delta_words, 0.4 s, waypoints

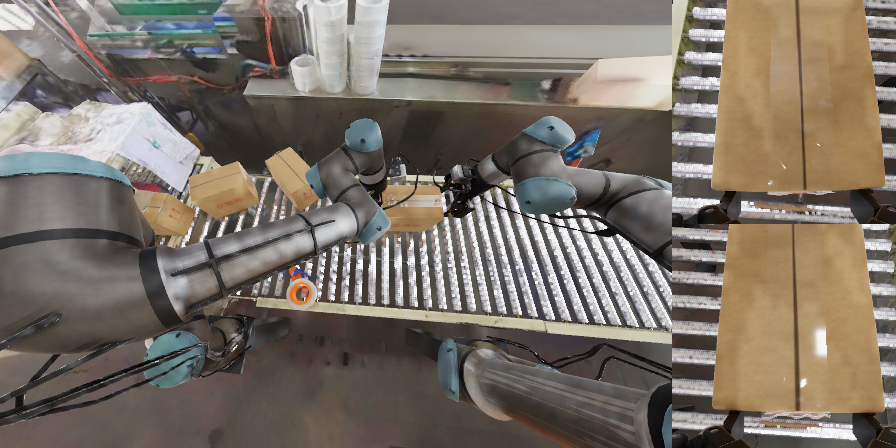R 343 595 324, -27 96 1, 3 -1 100, 88. L 129 597 332, 27 96 -1, -4 0 -100, 88. Camera 740, -3 92 39, 100 4 0

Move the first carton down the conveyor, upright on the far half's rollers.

R right 32 away 7 cw 1 L right 46 up 6 away 8 tipaway 1 cw 1 tipright 1
